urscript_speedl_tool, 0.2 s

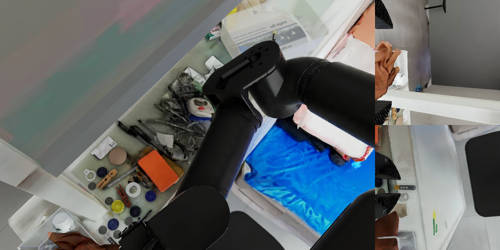R -91 724 46, -13 98 16, -79 0 -62, 21. L -197 601 -89, -65 25 72, 74 -1 67, 105. Camera 773, 0 91 40, 100 0 0

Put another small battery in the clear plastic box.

speedl(in_tool([0.003, -0.001, 0.004, 0.00, 0.00, 0.00]), a=5) # right
rq_move(203) # right
speedl(in_tool([0.000, 0.000, 0.000, 0.00, 0.00, 0.00]), a=5) # left
rq_move(0) # left
